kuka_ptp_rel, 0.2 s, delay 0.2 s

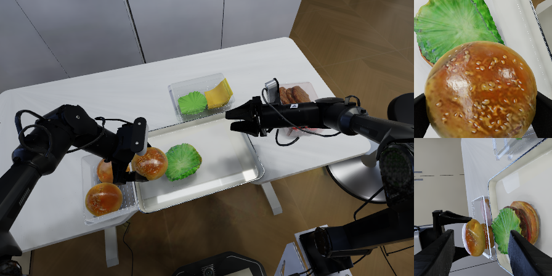R joints -11 93 -46 85 71 -40, 330 -138 151, 35 88 -32, -12 -30 -95, 47. L joints -15 93 -70 -30 68 99, 286 108 111, -2 -42 -91, -97 22 -8, 81. Camera 11 12 639, 50 -12 -86, -24 -97 0

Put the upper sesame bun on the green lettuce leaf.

L: PTP_REL {A1 -1.07, A2 2.18, A3 -0.54, A4 -4.36, A5 -1.29, A6 0.07}
L: GRIP(76.2)
